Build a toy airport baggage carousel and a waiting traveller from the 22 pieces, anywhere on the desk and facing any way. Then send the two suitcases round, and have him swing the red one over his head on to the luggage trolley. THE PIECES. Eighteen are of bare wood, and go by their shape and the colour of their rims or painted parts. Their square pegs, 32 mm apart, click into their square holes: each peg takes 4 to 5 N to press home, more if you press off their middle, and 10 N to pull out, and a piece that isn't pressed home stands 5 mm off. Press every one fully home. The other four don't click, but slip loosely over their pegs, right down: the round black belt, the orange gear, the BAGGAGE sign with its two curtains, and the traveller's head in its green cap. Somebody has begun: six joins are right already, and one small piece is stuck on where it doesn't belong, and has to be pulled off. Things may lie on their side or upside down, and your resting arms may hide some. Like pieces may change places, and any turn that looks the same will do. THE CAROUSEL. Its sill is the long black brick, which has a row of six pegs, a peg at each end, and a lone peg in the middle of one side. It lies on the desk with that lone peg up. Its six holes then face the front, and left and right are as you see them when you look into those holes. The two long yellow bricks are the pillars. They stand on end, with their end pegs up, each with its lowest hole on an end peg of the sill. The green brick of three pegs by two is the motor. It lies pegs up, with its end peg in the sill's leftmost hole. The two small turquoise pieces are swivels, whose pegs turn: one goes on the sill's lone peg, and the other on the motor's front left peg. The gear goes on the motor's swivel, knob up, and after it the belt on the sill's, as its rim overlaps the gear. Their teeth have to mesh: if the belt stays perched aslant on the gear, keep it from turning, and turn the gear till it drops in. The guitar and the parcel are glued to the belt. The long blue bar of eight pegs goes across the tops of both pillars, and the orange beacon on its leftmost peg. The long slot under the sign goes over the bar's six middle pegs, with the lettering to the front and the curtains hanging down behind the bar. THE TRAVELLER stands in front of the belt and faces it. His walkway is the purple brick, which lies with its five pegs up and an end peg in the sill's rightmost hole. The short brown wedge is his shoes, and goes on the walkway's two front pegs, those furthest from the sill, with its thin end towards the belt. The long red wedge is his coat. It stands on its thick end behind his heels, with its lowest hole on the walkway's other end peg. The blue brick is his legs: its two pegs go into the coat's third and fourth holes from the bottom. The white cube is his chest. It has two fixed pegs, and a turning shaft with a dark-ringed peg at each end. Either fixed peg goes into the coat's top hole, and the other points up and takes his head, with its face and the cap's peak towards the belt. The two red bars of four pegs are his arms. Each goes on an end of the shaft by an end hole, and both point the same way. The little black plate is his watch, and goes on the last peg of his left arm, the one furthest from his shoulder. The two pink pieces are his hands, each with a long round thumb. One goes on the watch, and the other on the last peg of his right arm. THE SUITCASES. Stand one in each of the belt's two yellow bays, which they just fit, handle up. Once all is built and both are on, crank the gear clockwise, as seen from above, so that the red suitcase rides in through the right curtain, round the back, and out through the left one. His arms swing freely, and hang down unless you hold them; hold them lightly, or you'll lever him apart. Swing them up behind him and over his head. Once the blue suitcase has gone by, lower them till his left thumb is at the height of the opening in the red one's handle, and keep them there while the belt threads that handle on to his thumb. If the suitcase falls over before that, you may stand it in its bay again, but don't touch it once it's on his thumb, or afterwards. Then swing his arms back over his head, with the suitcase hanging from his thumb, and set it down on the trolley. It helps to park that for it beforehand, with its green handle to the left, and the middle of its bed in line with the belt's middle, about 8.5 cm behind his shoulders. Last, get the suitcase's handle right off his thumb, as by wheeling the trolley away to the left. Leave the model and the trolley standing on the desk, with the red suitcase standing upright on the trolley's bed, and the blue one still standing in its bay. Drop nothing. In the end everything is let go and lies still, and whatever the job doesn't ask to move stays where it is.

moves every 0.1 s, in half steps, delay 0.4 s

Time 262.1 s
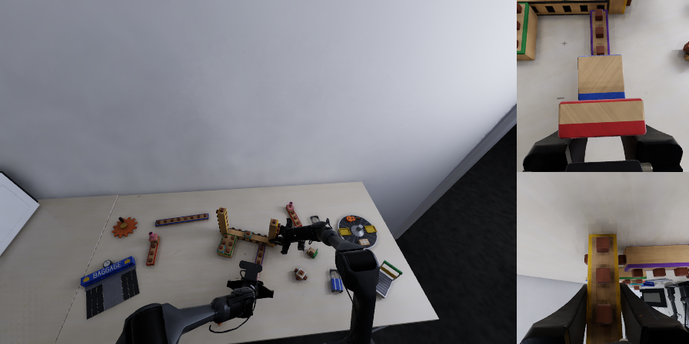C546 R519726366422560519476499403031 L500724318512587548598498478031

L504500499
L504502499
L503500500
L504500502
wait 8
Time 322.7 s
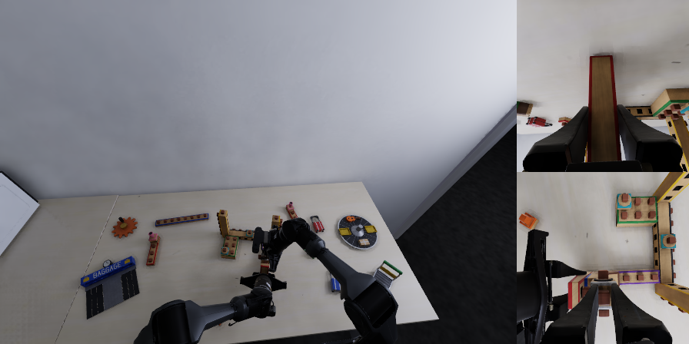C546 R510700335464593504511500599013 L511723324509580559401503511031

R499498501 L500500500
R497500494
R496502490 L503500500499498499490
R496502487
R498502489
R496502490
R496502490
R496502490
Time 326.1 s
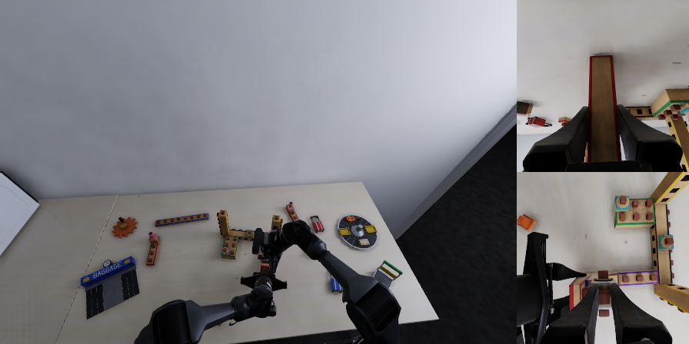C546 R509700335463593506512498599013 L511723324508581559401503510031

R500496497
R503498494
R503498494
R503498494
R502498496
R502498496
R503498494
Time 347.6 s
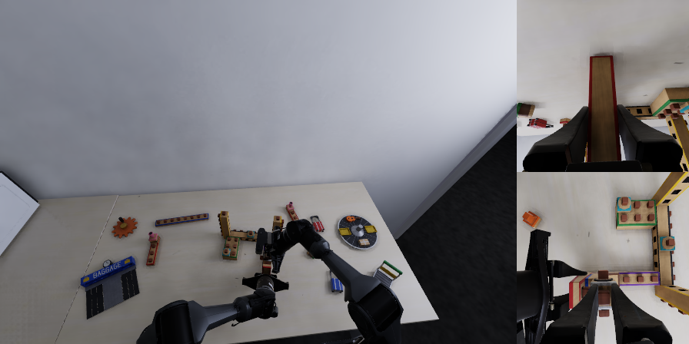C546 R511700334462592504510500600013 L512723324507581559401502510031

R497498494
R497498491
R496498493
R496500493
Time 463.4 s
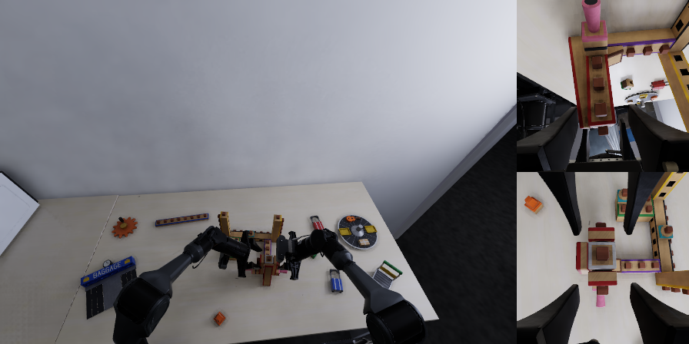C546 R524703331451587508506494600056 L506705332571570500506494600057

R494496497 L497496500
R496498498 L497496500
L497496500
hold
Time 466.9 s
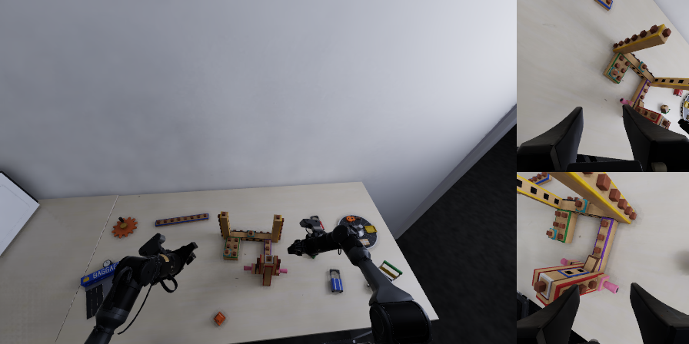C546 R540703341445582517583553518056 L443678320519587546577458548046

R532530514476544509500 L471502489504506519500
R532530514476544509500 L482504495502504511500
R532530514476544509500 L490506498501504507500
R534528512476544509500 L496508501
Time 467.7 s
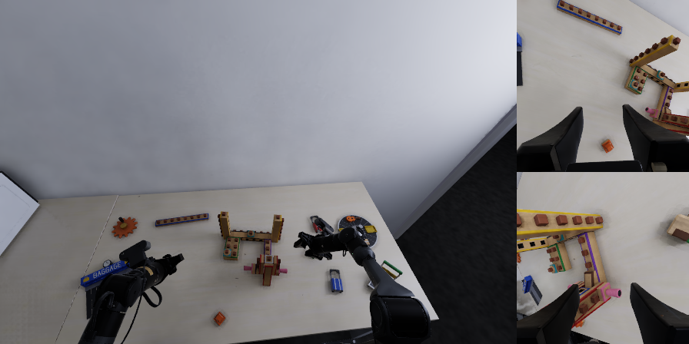C546 R547707345445580523573560467056 L432675315505584554586469540046

R534530509477546511500 L500508503
R535530508476544512500 L500508503
R535530508476544512500 L500506503
R534530507476544512500 L498504504
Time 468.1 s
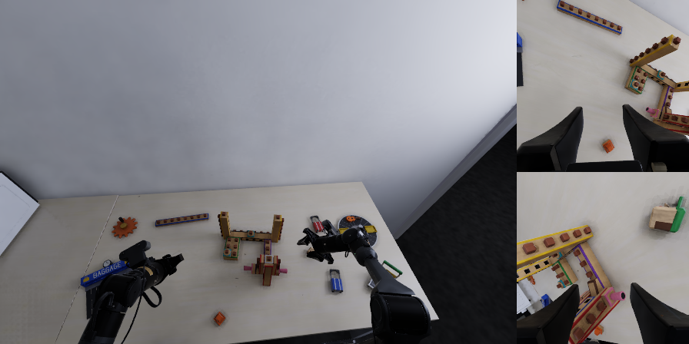C546 R550709346445580525559558444056 L432675315505584554587469540046

R535530505476544512500 L500502503
R535530505476544512500
R535530505476544512500
R534530504476544512500
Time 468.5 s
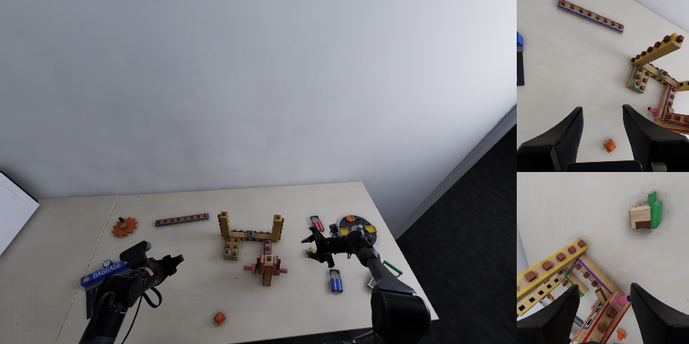C546 R554712347446579528539554425056 L432676315504584553587470540046

R535532502476544512500
R535532502476544512500
R537532501476544512500
R535532500476544512500
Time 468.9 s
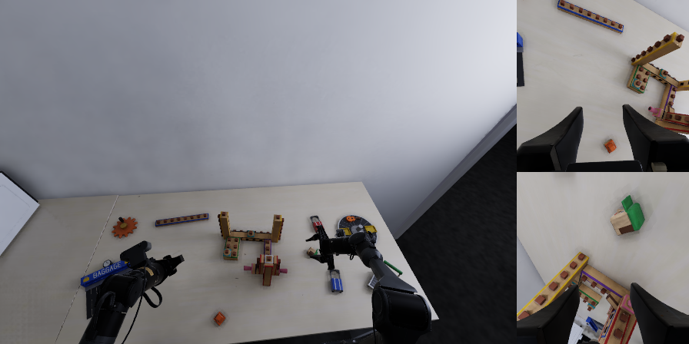C546 R558714348447579531517546413056 L432676315504584553587471539046

R534532498476544512500
R534532498477544513500
R534532498477544513500
R535532497477544513500
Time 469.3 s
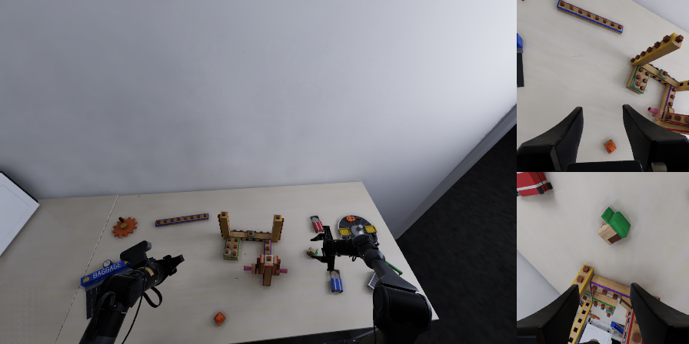C546 R562716349448579534493536407056 L432676315504584554587470539046

R535532497476544515500
R534532495476544515500
R534534495476544515500
R531532495477542513500
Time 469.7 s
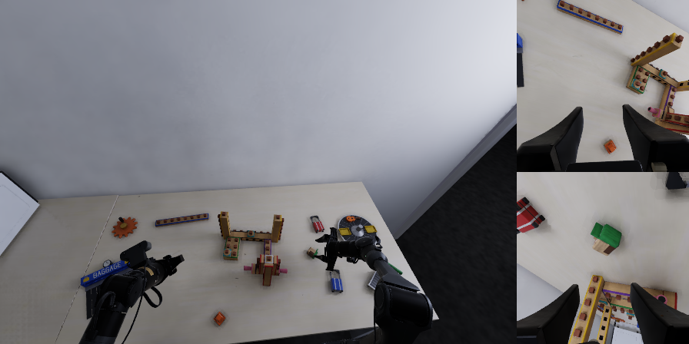C546 R566718350450578537470525408056 L432676315504584554587470539046

R530532494478540512500
R523534495483534511500
R519538496484528509500
R513534496489520505500
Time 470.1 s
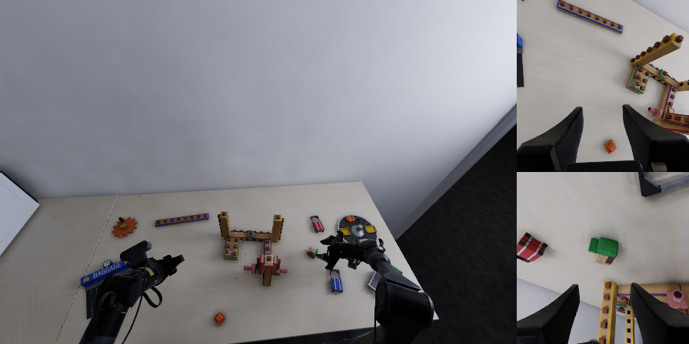C546 R570721350452578540448511415056 L432676315504584554587470539046

R509532497491512503500
R504530499494506500500
R499532499494504500500
R497530497494502497500
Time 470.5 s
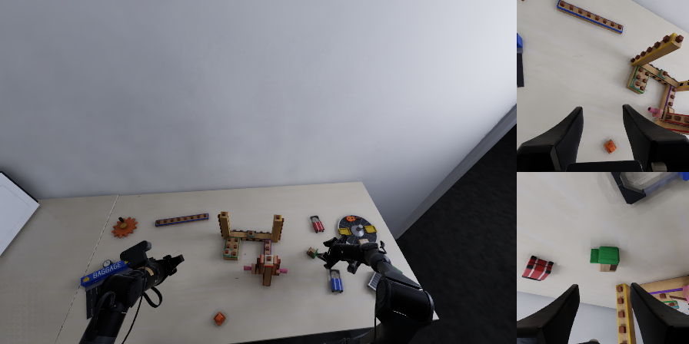C546 R572723351454578541436502423056 L432676315504584554587470539046

R499526496
R502522493
R503520492
R503520492
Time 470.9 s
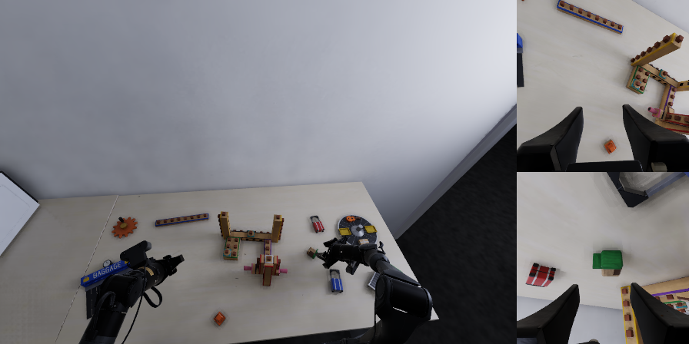C546 R572725352454578542433501426056 L432676315504584554587470539046

R503518492
R503518492
R503518492
R503518492
R503518492
R503518492
R502516493
R500510494
R500506497
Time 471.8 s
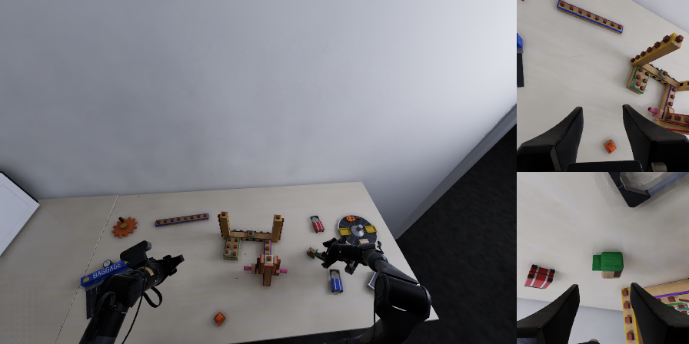C546 R572726352455579542433501426056 L432676315504584554587470539046

hold
hold
R491518505
R481536515499502501500
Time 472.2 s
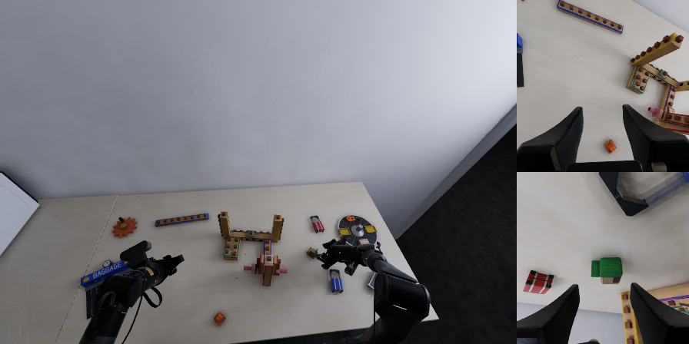C546 R572728351455580541433500426056 L432676315504584554587470539046

R477542519
R477542519501506501500
R484528515
R488520511
R496510507
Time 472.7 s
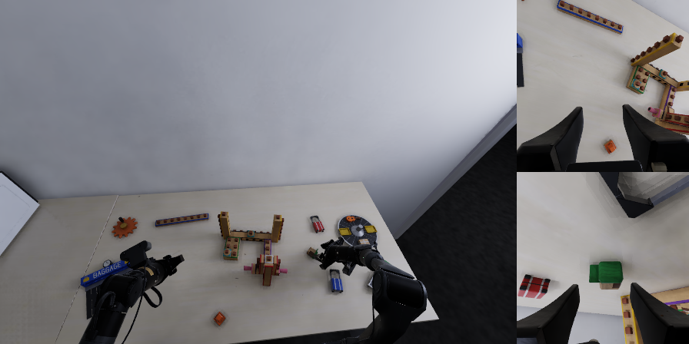C546 R570733353455580540433499426056 L432676315504584554587470539046

R497506503
hold
hold
hold
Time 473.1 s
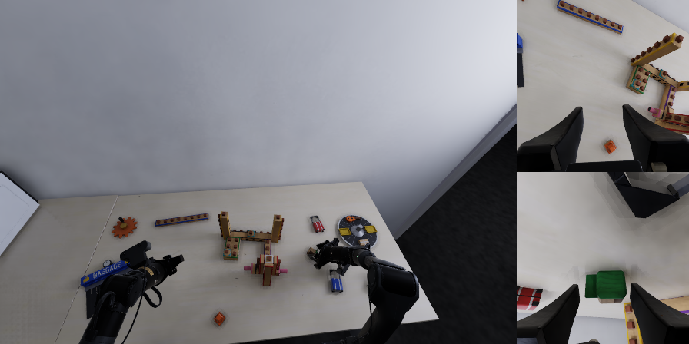C546 R568737355456580542431500427056 L432676315504584554587470539046

hold
R500500500500500500473
R500500500500500500473
R500500500500500500486
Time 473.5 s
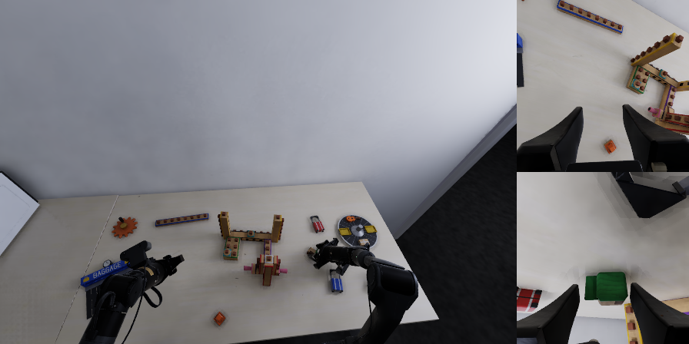C546 R568737355456579542431500427056 L432676315504584554587470539046

R500500500500500500488
R500500500500500500488
R500500500500500500488
R500488500
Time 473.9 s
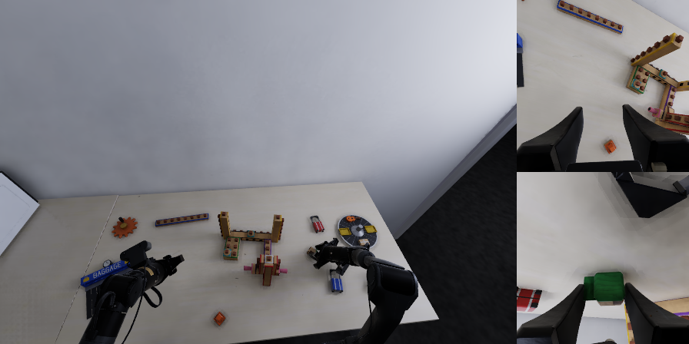C546 R567737355456579542431500427043 L432676315504584554587470539046

R499476499
R497462500502496496490
R496448501504492493490
R496454504512482483490
R496462507516476476490
R493472507522470471490
R497476511524470467490
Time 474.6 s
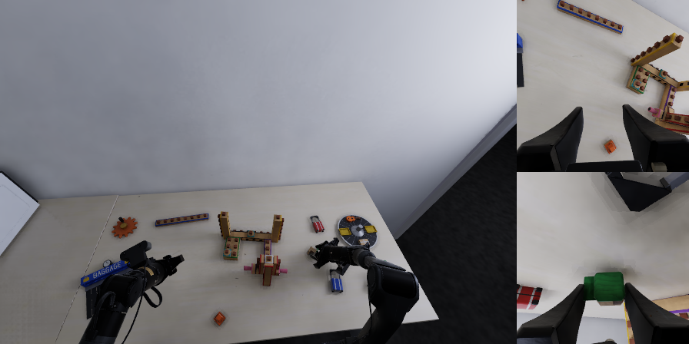C546 R567734354457580541431501427043 L432676315504584554587470539046

R498480510525470465490
R498482507522470465490
R497482506522468465490
R498480507524468464490
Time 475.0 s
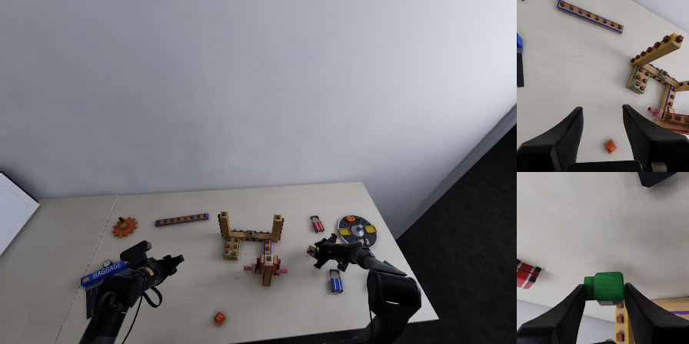C546 R566730355462582543443515419043 L432676315504584554587470539046

R498480507524468464490
R498480507524468464490
R498480507524468464490
R500480508522470462490
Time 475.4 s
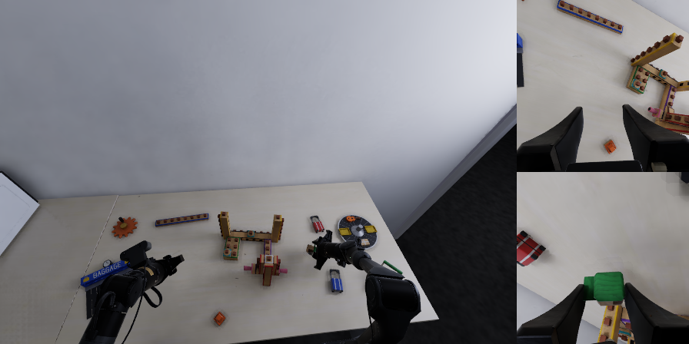C546 R564729355468583545462532413043 L432676315504584554587470539046

R500482508522470462490
R500482508522470462490
R500482508522468462490
R500482508521468464490
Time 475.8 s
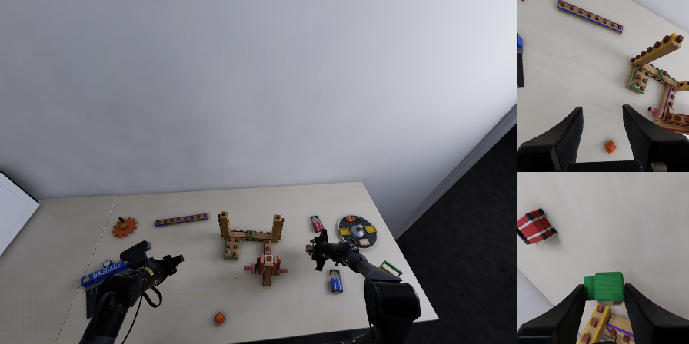C546 R563728356475584549484546413043 L432676315504584554587470539046

R503484509521470461490
R503484509521470461490
R504486507520470460490
R504488507520470460490
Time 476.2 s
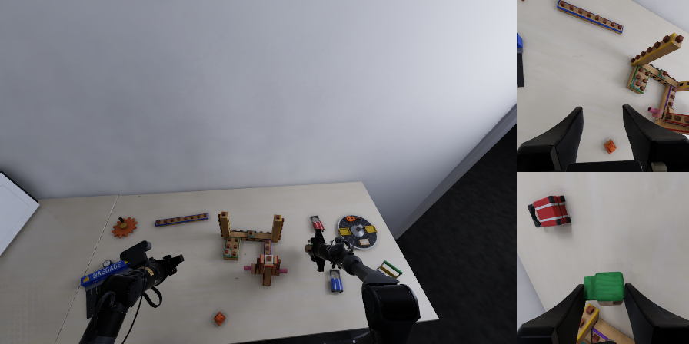C546 R562727356482583553508555417043 L432676315504584554587470539046

R504488507518470458490
R504488507515472458490
R505490506515474458490
R508492503513476458490
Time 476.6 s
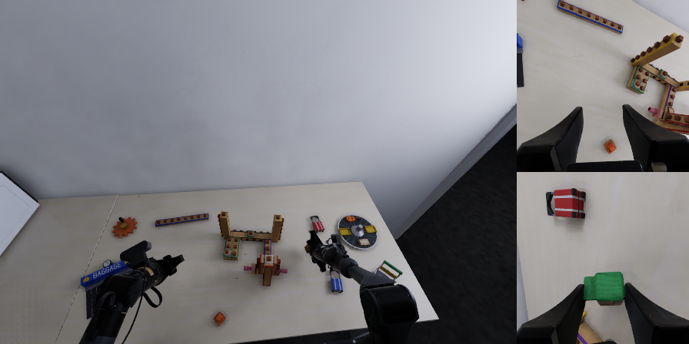C546 R562728356489581557532557425043 L432676315504584554587470539046

R508496500513476458490
R508498500511474456490
R508500500513474458490
R507500502511472456490
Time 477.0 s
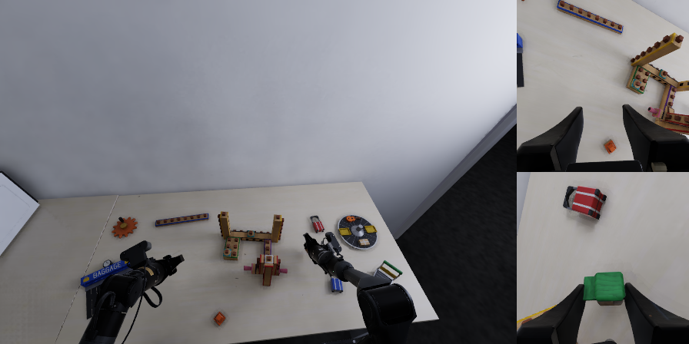C546 R562728356497578562555553436043 L432676315504584554587470539046

R506498503511472456490
R503496503513472458490
R501494504513472458490
R498492504513470458490
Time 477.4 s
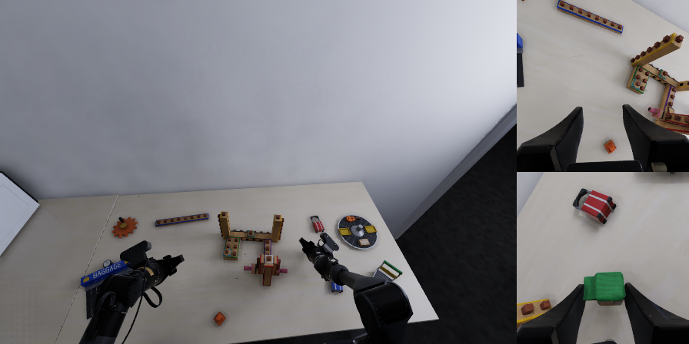C546 R563729355505575566574541447043 L432676315504584554587470539046

R498490504514470457490
R498490504514470457490
R497492503514472459490
R496492504512474464490
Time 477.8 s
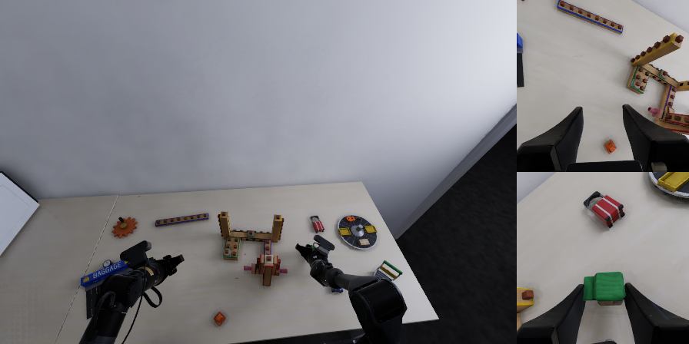C546 R563730354510571570588526461043 L432676315504584554587470539046

R496500507512482475490
R496508507509488483490
R496510507507492490490
R496508507506494495490
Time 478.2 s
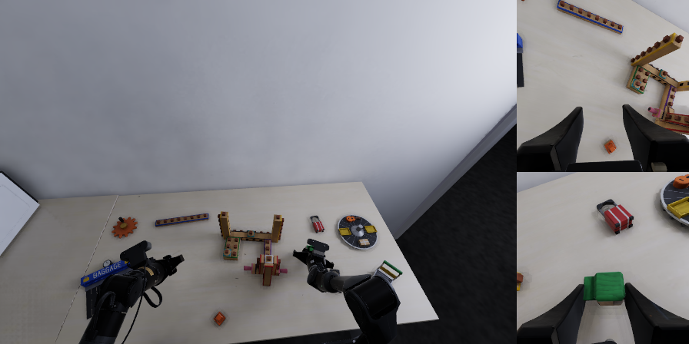C546 R562730353514565575597507476043 L432676315504584554587470539046

R497506508506496497490
R497506508506498500490
R498508507
R497504506
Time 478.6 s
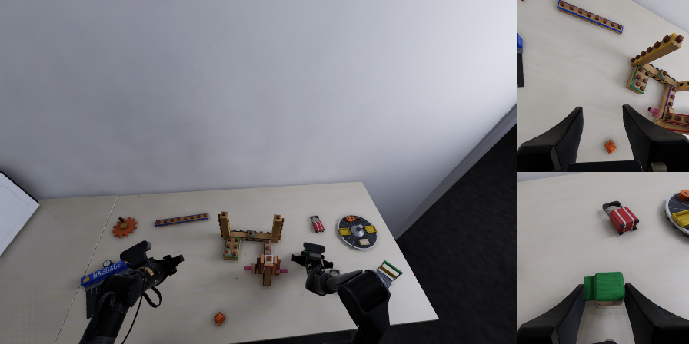C546 R562733353515563577598500481043 L432676315504584554587470539046

R497498506
R497494508
R497492508
R497492508
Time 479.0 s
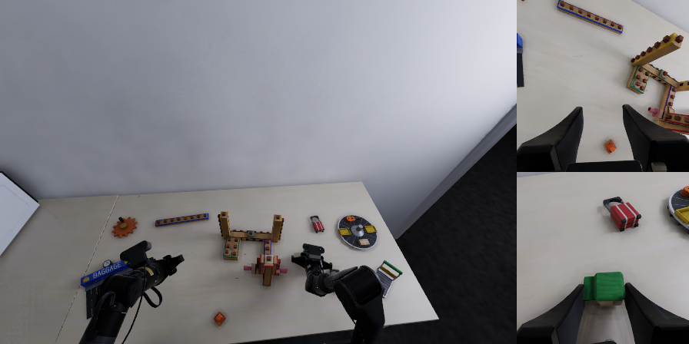C546 R562735353515562577598500481043 L432676315504584554587470539046

R496492507
R496492507
R496492507
R497492506
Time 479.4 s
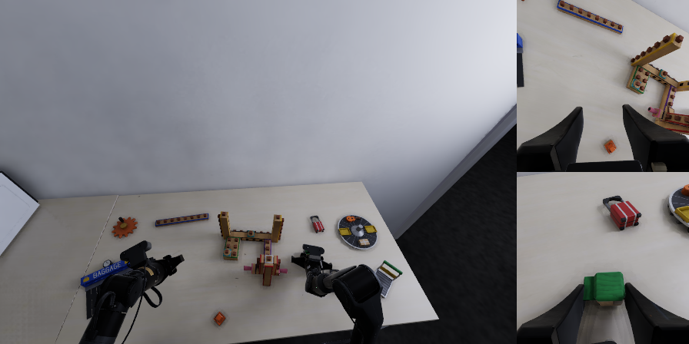C546 R562735353515562577598500481043 L432676315504584554587470539046

R497492506
R498492507
R498492507
R497492506
R496492507
R497494506
R498492507
R498492507
R497492506
R497492506
R497492506
R498492507
R497492506
R497492506
R497492506
R498492507
R497494506
R497494506504498499517
R497494506503498500517
R498494504503498500512
R498494504
R498496504
R497496503
R498494504
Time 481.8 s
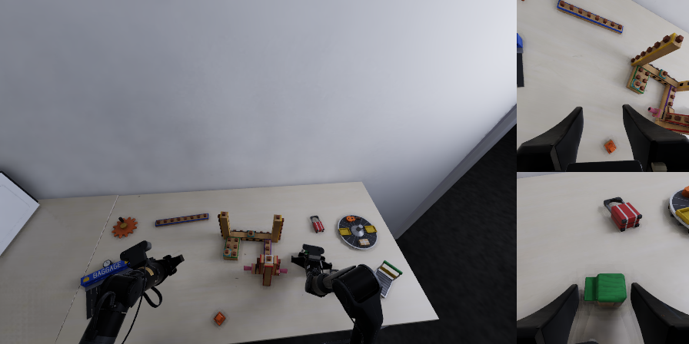C546 R562735353515562577598500482058 L432676315504584554587470539046

R497488494
R495480483
R493464466501502501500
R490452454501504504500
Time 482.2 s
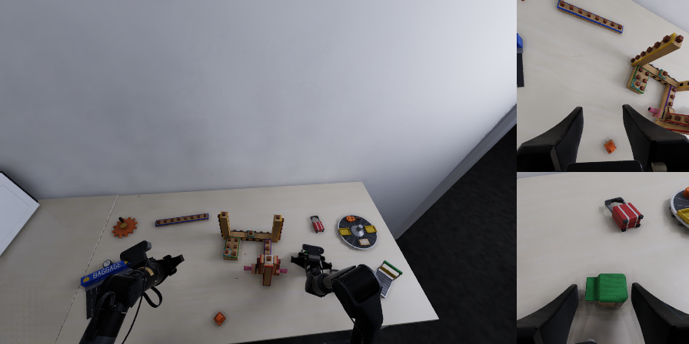C546 R562735353514562578598500482059 L432676315504584554587470539046

R494466459495510518486
R498484469488516531486
R495498477483516538492
R495502483482518542500
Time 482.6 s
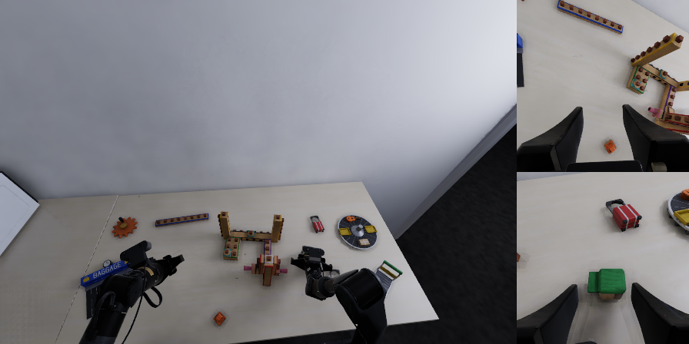C546 R561731349514561578598500482059 L432676315504584554587470539046

R492500488485520545500
R489496491483520546500
R486490494486520546500
R485488495485518545500
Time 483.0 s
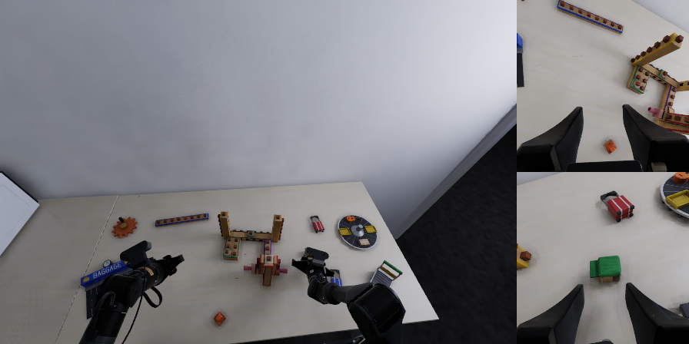C546 R560730344510569572596514474045 L432676315504584554587470539046

R487484495485520542500
R489484494483520543500
R487482495482520542500
R487480495482522542500
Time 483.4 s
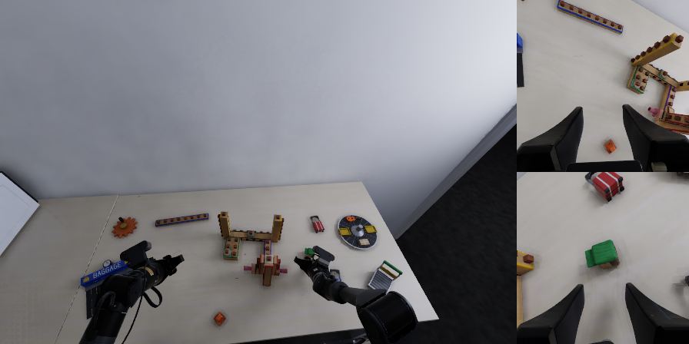C546 R559731341501577564586532460045 L432676315504584554587470539046

R486478500480520540500
R486476502480522540500
R489476505479522539500
R493476507478520538500
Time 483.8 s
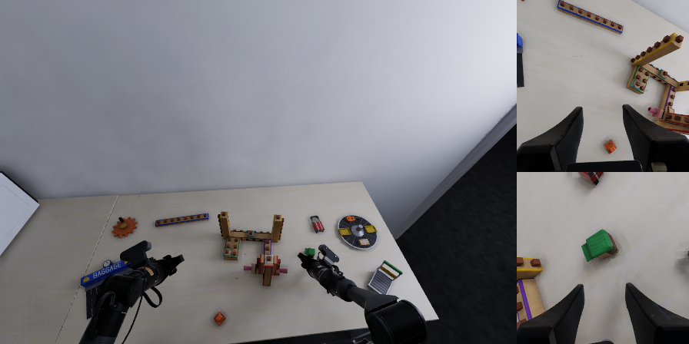C546 R558730339490583555572544447045 L432676315504584554587470539046

R495476510476520536500
R495476513476522536500
R500482514472524535500
R505488514471524533500
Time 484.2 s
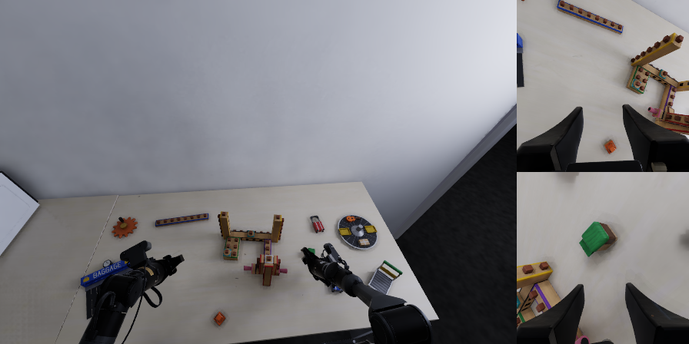C546 R556728339479586547553550432045 L432676315504584554587470539046

R511490517469522532500
R515490519468522530500
R518492522468522530500
R522494523467522529500
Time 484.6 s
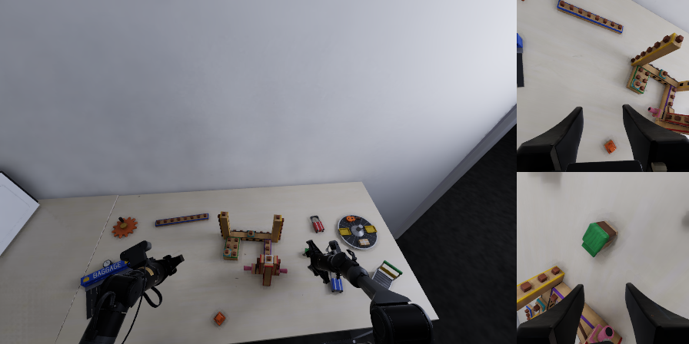C546 R556725342469586540533549419045 L432676315504584554587470539046

R528496523467522529500
R530498524465522527500
R536498521465522527500
R539500518464522526500
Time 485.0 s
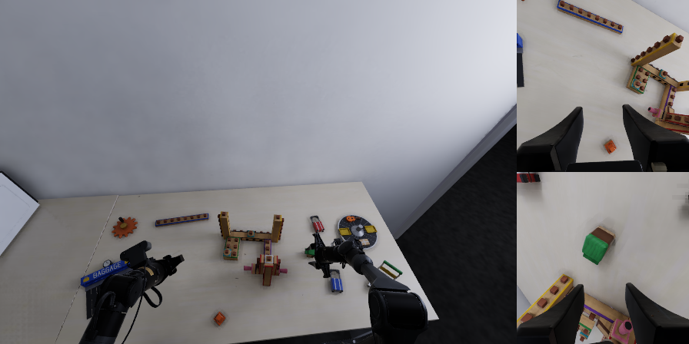C546 R559724346459586530513538408045 L432676315504584554587470539046

R541500514465522524500
R538500508468518522500
R527498502477512516500
R520500501481510515500
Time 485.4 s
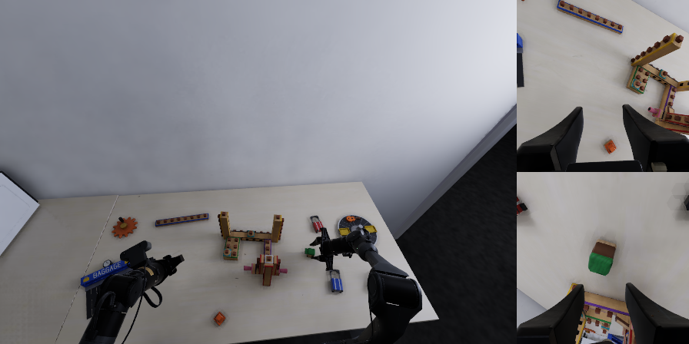C546 R564725351450584520496521402045 L432676315504584554587470539046

R514504500483510514500
R511502500486508511500
R503502500490504507500
R497502500496500504500
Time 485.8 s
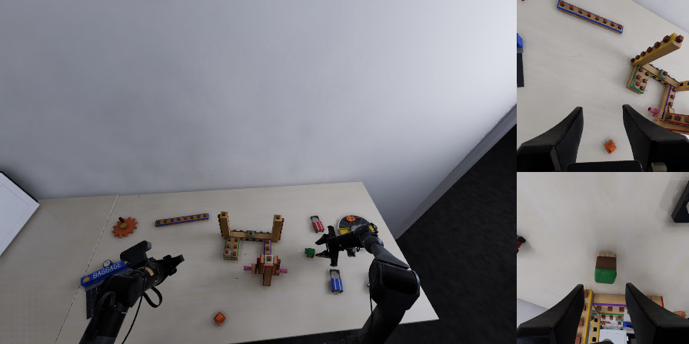C546 R569726352444581514486507401045 L432676315504584554587470539046

R494506500
R490508501
R489506502
R491504503
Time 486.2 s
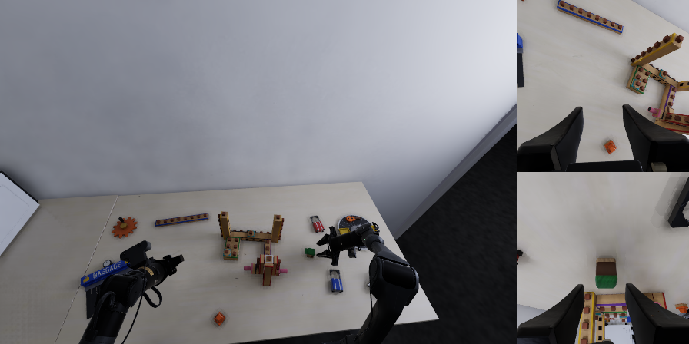C546 R570728353441580511483501402045 L432676315504584554587470539046

R493500501
hold
hold
hold
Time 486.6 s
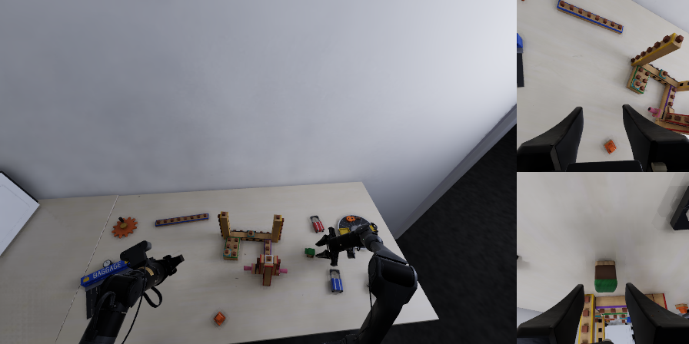C546 R569729353441580510483500402045 L432676315504584554587470539046

R484514501
R473532503
R467540503
R469540505
R477528505
R486520505501502501500
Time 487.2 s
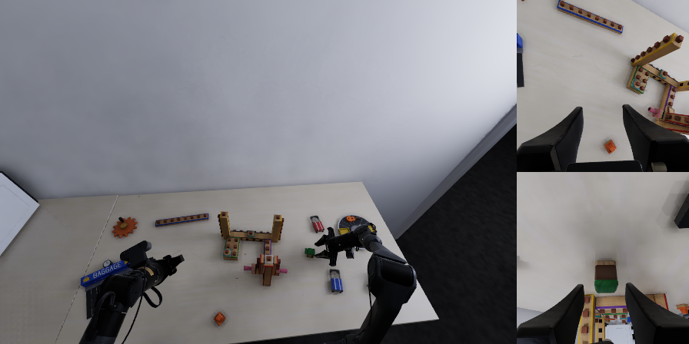C546 R567731353441580510483500402045 L432676315504584554587470539046

R493510504
R496504501
hold
hold
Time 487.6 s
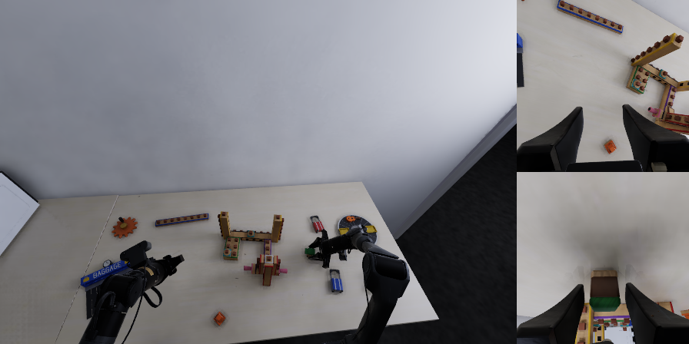C546 R563737353441580510483500402045 L432676315504584554587470539046

hold
hold
R500500500500500500472
R500500500500500500472
